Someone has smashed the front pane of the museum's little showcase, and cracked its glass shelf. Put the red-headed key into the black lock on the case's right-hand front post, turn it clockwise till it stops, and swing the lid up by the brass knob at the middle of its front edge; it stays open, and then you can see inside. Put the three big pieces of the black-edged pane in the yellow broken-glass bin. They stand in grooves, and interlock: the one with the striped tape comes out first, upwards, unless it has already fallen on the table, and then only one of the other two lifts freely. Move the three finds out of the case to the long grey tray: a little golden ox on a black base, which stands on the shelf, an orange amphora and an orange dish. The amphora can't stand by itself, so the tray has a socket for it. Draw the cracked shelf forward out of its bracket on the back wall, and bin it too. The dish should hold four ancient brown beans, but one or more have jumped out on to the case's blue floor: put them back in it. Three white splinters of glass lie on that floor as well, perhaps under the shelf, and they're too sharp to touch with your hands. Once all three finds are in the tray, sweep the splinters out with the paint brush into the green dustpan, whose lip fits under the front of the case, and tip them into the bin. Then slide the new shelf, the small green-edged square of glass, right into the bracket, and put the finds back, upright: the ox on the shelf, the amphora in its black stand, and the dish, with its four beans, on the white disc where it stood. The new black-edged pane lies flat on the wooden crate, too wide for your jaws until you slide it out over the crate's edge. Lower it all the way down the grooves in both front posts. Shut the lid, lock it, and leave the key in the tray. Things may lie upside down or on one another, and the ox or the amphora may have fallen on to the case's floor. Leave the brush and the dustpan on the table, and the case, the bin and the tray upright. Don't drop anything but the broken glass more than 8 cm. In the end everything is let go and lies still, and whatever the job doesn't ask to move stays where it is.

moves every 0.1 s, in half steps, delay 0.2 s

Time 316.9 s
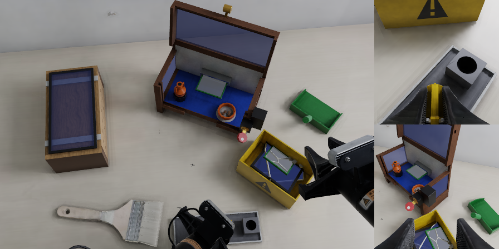C564 R559672323467549581592498538040 L525731303555564554570501428015

L513396550497498494500
L515394564495498491500
L510398577495496491500
L507402583497496494500
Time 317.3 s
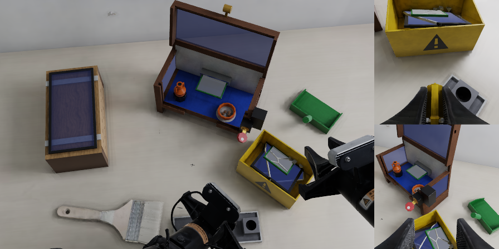C564 R559672323467549581592498538040 L527716309556563554571498429015

L499422580498496498500
L498438576500496500500
L497456570500496502500
L494474572500494502500
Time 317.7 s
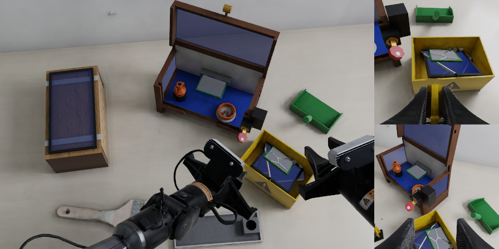C564 R559672323467549581592498538040 L529701324557560555573494431015

L492482576500494504500
L491486580500492504500
L489492581500492504500
L487498581500492502500
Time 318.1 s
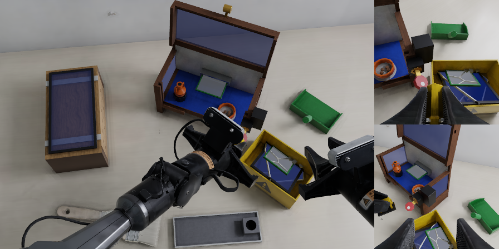C564 R559672323467549581592498538040 L529696337555560558575495434015

L485502581502492504500
L483510581502492504500
L483514581502492504500
L482516578500492504500
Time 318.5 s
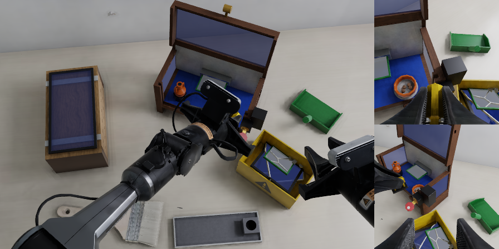C564 R559672323467549581592498538040 L527696352551560562579497438015

L478522578500492504500
L476524576500492504500
L476526570502492504500
L483518546500494502500
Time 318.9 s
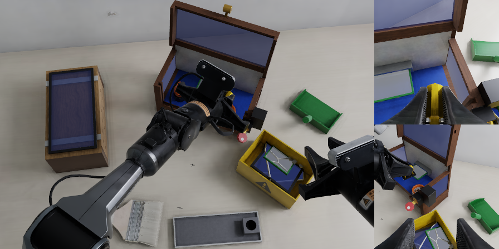C564 R559672323467549581592498538040 L524699366547560565582499442015

L484514537500496502500
L487512531500496502500
L487510531
L487510527500496502500
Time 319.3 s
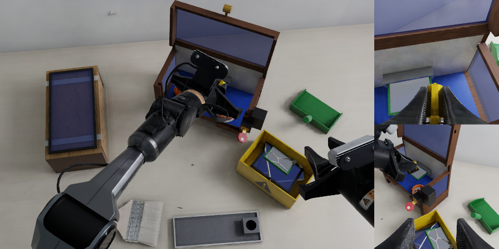C564 R559672323467549581592498538040 L521704375543560567584500446015

L488508521
L490504517
L493502513
L493502513500498502500
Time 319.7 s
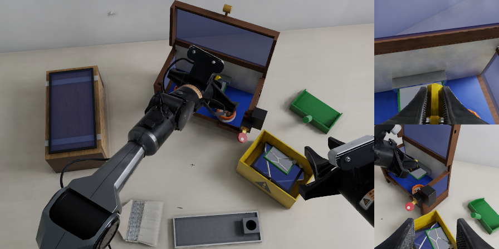C564 R559672323467549581592498538040 L519706380541560568585501447015

L493502513
L495502512
L495500508
L496498502
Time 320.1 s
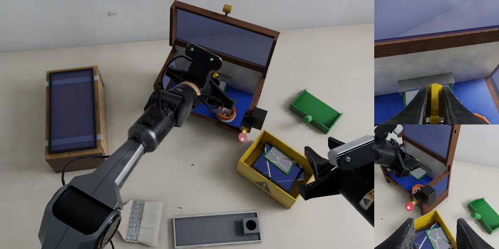C564 R559672323467549581592498538040 L518707382541560569586501448015

L498496500
L500494498
L500494498
L500494498
L500494498
L500494500
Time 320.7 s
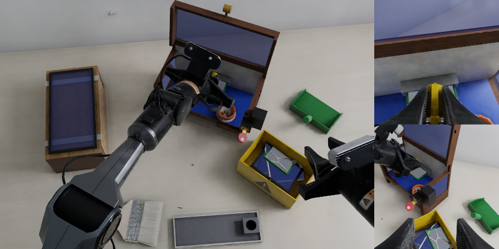C564 R559672323467549581592498538040 L517708383540561568586501449015

L500494500
L500494500
hold
hold
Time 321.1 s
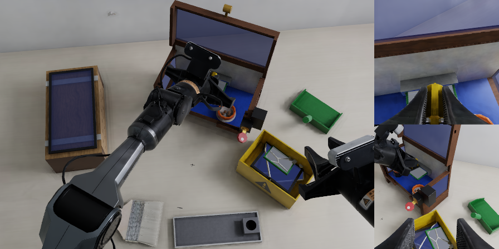C564 R559672323467549581592498538040 L517708383540561568586501448015

hold
L500508500
L502516500
L502522502
L502528502
L502532500500500500500
L500538498
L500538498
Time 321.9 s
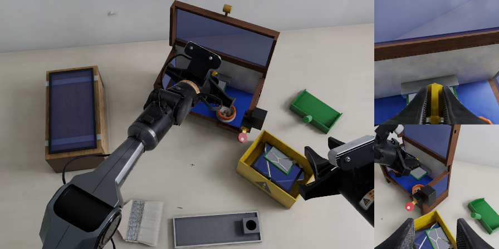C564 R559672323467549581592498538040 L518708384540560569585502448015

L502538498
L502530498
L502524498
L502520498
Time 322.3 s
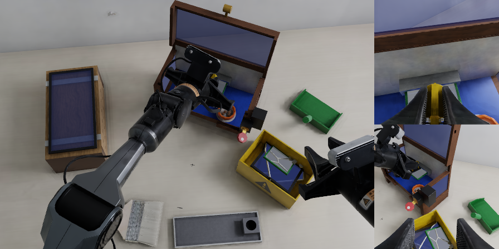C564 R559672323467549581592498538040 L517711384540560569585502448015

L502520498
L502518498
L502518498
L502516496
L502512496
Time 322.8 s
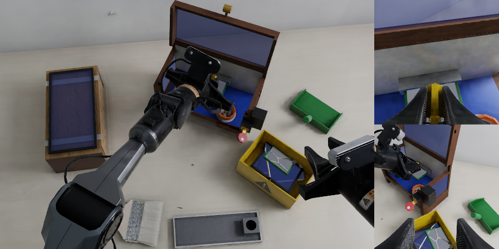C564 R559672323467549581592498538040 L517712384540560569585502448015

L502506498
hold
hold
L500500498500500500519
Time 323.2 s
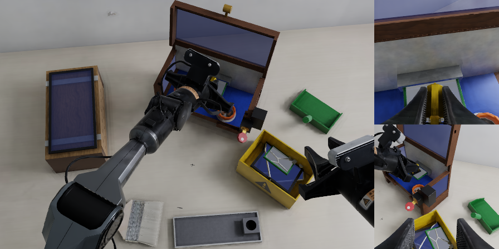C564 R559672323467549581592498538040 L517714383540560569586502448015

L500500500500500500519
L500502500500500500511
hold
hold
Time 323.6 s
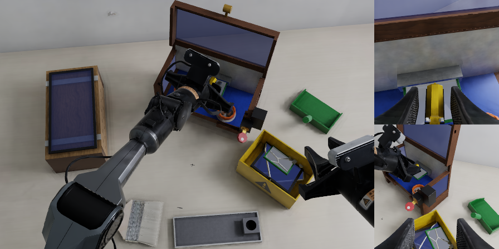C564 R559672323467549581592498538040 L517714384540560569586502448032

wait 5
L489472487
L479442474
L456430475498494500500
L437424483496492500500
L433442491494490501500
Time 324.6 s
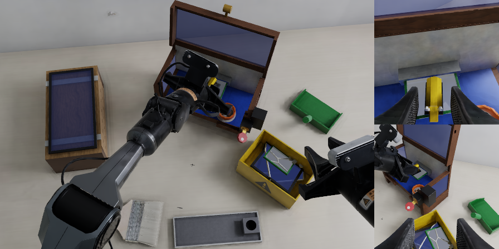C564 R559672323467549581592498538040 L516711381540561568586502448032

L420458491492488503495
L417464487489488505495
L411464484489486505500
L431470489492490503500
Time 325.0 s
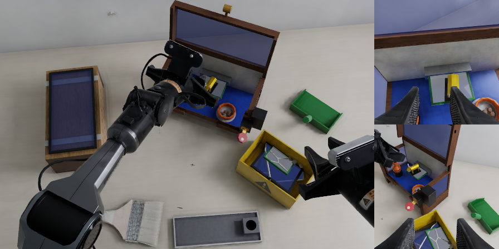C564 R559672323467549581592498538040 L506702379537563569588501453030

L429470486492488503500
L424472482489488505500
L414472477489486505500
L427476482492488503500
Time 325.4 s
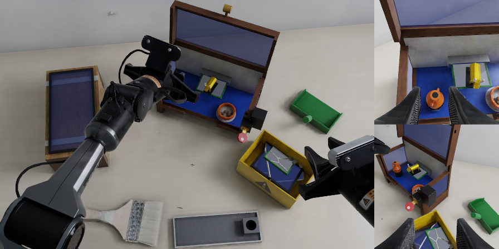C564 R559672323467549581592498538040 L495697377531567568591500458028

L425478482492486503495
L422482478489486505495
L410484474487484505494
L426484480490486503500
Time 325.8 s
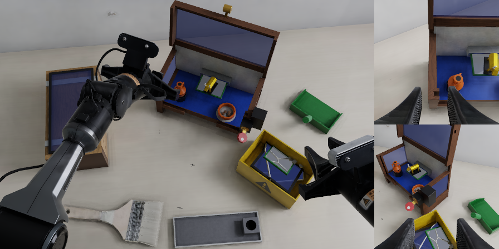C564 R559672323467549581592498538040 L483694375526570566593499464025

L424490480490484503494
L420496477488482503495
L408498474485480504500
L424496480489484505500
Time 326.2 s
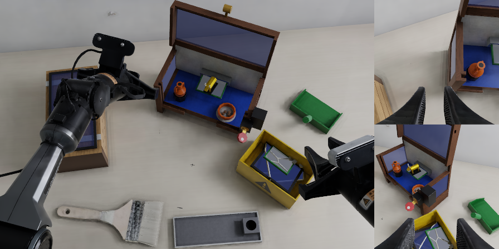C564 R559672323467549581592498538040 L471692372520574564596499471018

L424502480489484505495
L420510479488482503495
L410516478486478502500
L424510482488482503500
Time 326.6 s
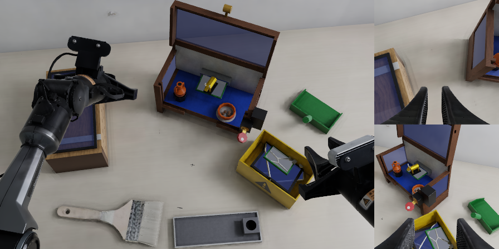C564 R559672323467549581592498538040 L459693369513578561598499480014

L427516484488482503500
L423522486488482503500
L415530487486480502500
L427528488486482502500
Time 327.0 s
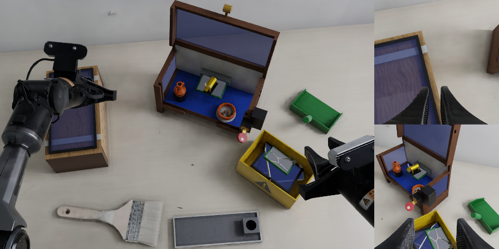C564 R559672323467549581592498538040 L447696367507582557599499489013

L429536488484482502495
L427542488484482502495
L427540490486482502500
L430532493488482503500
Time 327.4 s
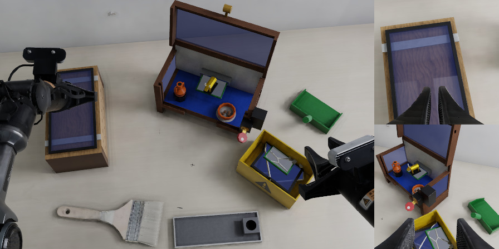C564 R559672323467549581592498538041 L436701366502586552600499499007

L443526492490486503496
L454520493492488503500
L460514496494490501500
L466512494494490501500
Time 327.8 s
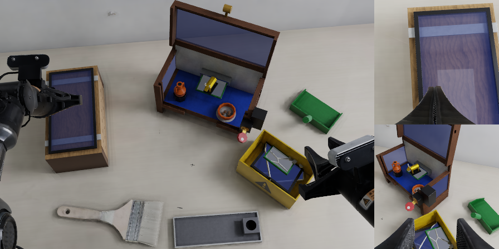C564 R559672323467549581592498538041 L426707365497589546600500507000

L470510495496492502500
L474506497496492502505
L474506497496494502500
L474508497496494502500
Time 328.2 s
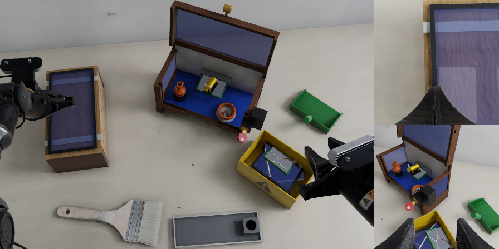C564 R559672323467549581592498538041 L422710364495590544599500510000

L474506495496494502500
L480502496498494502500
L486498499
L490498499
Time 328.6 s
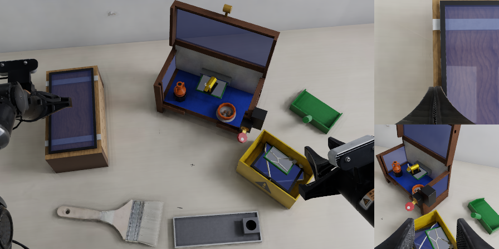C564 R559672323467549581592498538041 L420711364495590543599500513000

L490498499
L490498499
L490498499
L492498499
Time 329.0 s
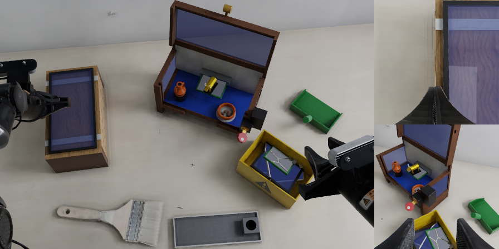C564 R559672323467549581592498538041 L420712364494590543599500513000

L494496499
hold
hold
hold
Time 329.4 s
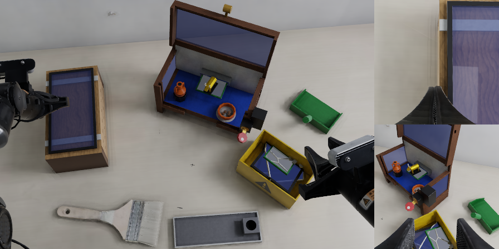C564 R559672323467549581592498538041 L418711364493590542599501514000

hold
L500510498
L498518498
L498522498
L498524500
L500524500
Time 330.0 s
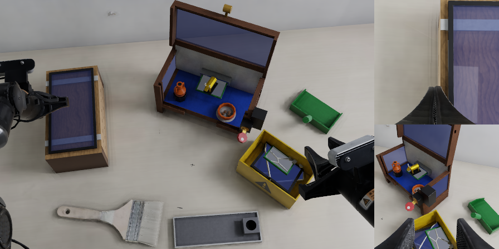C564 R559672323467549581592498538041 L418712364493590542599501515000

L500522500
L504520498
L506518499
L506514499
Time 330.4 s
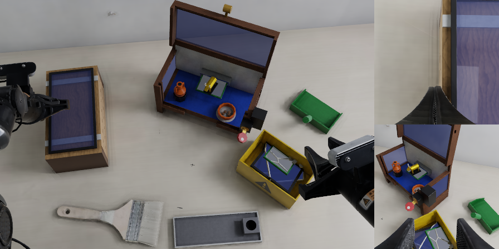C564 R559672323467549581592498538041 L418715364493590542599501515000

L506510499
L504508500
L504506500
L504506498
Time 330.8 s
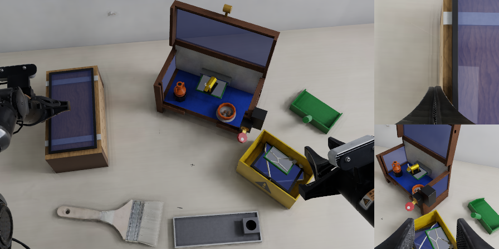C564 R559672323467549581592498538041 L418716364493590542599501515000

L504506498
L502504498
hold
hold
hold
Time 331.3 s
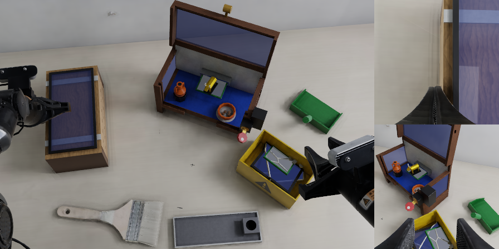C564 R559672323467549581592498538041 L418717364493590542599501515000

L506498501
L510498501
L522498504
L532498505
L538498506
L538498506
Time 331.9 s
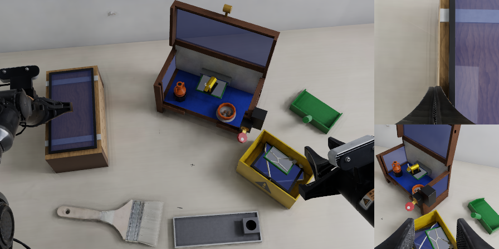C564 R559672323467549581592498538041 L420717364493590542599501515000

L536498506
L536498506
L532498505
L524498505
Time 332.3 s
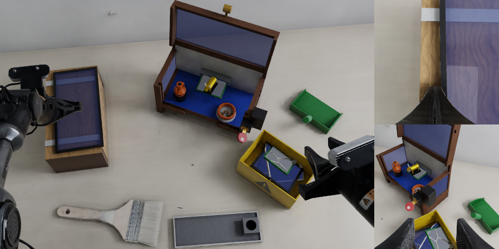C564 R559672323467549581592498538041 L424717364492590542599502515000

L521498506
L521498506
L523498507
L525498507
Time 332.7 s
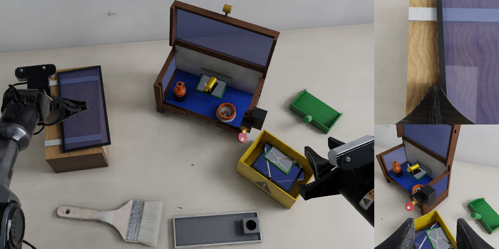C564 R559672323467549581592498538041 L427717365492590542599502515000

L520498504
L514498503
L510498503
L508498503
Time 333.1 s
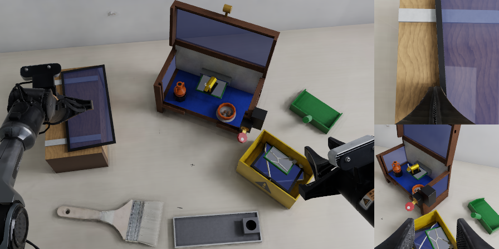C564 R559672323467549581592498538041 L430717365492590543599501515000

L508498501
L508498501
L506498501
L504500500
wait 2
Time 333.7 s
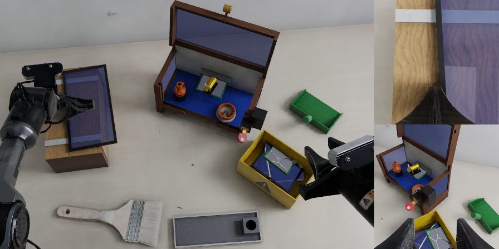C564 R559672323467549581592498538041 L430717365492590542599501515000

hold
R480496522500504514500 L494474495
R457494544499506528500 L489446491500502498500
R457490546501506530500 L487444491
R453490547501506530500 L503442474510508499500
R451486547503504532500 L519446454516514498500
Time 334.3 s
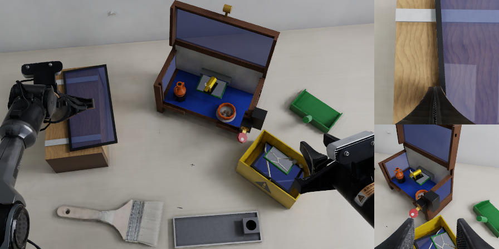C564 R556672326465546582593506536041 L431714365493591541599501514000

R446484551502504536500 L528452441518518498500
R445486548502502534496 L535456437520518498500
R443486546500502534500 L539456438523520496500
R441492546498502534500 L541456436525520497500
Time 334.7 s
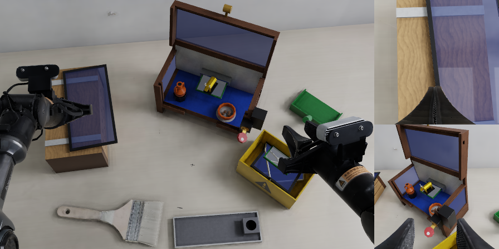C564 R549672333461541582592521533040 L434706357497588547600500508000

R454486535499502528500 L531464453520516498500
R452488533499502528500 L531464453520514498500
R448492537497500530500 L532462447520516498500
R439494540496500534500 L537458438522518498500
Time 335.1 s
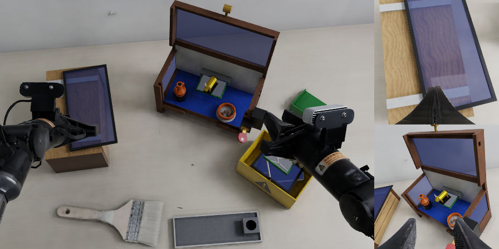C564 R541672339456537582588536531037 L440699347503583556600498498000

R450494531499498528500 L529466451518514498500
R444496530499496526500 L529466451518514498500
R436498531499496526500 L532464445520516498500
R428500535497496530500 L537460436523518496500
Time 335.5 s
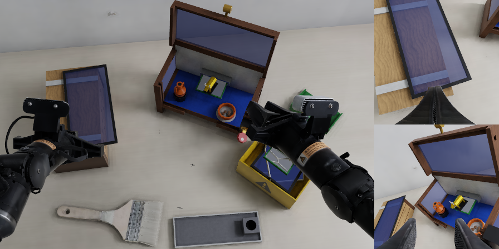C564 R533673344452533581582551528037 L446694338510577563599497488000

R443498526499496524500 L529468451518514498500
R443500526497496528495 L529468451518514498500
R435504527495496530495 L532464445520516498500
R422508530495494532500 L535460435522518498500
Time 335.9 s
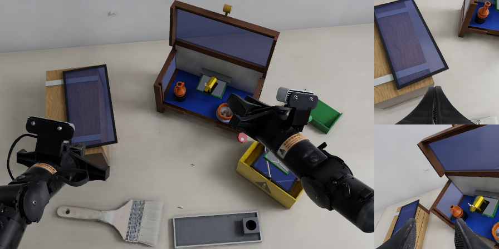C564 R524675349447528580574562527036 L452688329517571568598497479000

R437504521497494524500 L528468449518514498500
R438508519497494524500 L528468449516514498500
R431512521495494528500 L530466445519514496500
R419518522493492529500 L535464435521516496500
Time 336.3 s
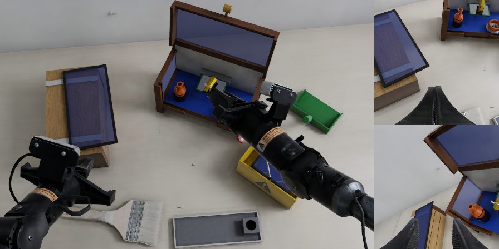C564 R515677353442524578564573525033 L458682319525564573595498469000

R434514517495494524500 L528474447516512498500
R434518513495492524500 L528472449516512498500
R428522512495492526500 L528468445518514498500
R420528514491490529500 L531462437521516496500
